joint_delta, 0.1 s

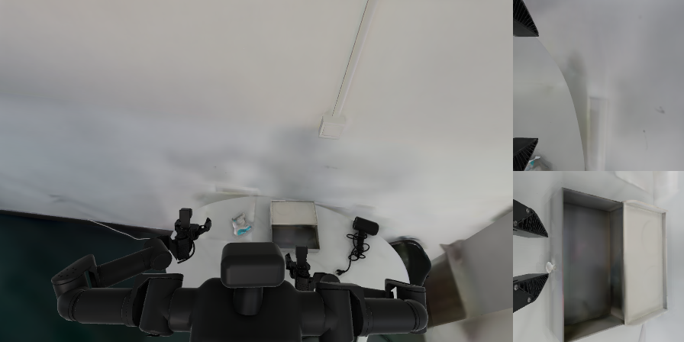R joints -18 -72 78 -139 -71 -4 -65, 313 -204 79, 70 2 -72, 3 -100 1, 45. L joints -11 79 -45 -136 83 4 53, 440 272 170, 82 1 -58, 1 -100 1, 108. Camera -122 -13 1253, 62 1 -78, 5 -100 2

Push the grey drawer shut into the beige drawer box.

R518482504506520468513499 L500500500500500500500499
